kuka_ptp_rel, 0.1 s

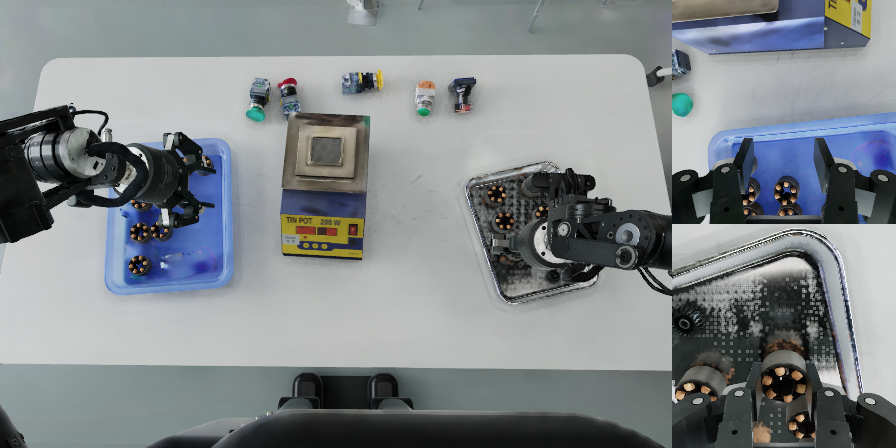R joints 87 -31 -48 87 -25 7 -22, 337 -284 26, 17 -1 -99, 6 100 0, 34. L joints -100 35 51 -77 -65 -5 28, 405 231 122, 20 -33 -92, -98 2 -22, 51. Camera 135 1 859, 28 3 -96, 2 -100 -3

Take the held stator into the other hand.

R: PTP_REL {A1 2.70, A2 -2.06, A3 -0.07, A4 2.91, A5 -0.28, A6 0.34, A7 -0.16}
R: GRIP(21.9)
L: PTP_REL {A1 -0.37, A2 1.31, A3 -0.57, A4 -2.06, A5 0.18, A6 -1.44, A7 -1.27}
L: GRIP(51.3)
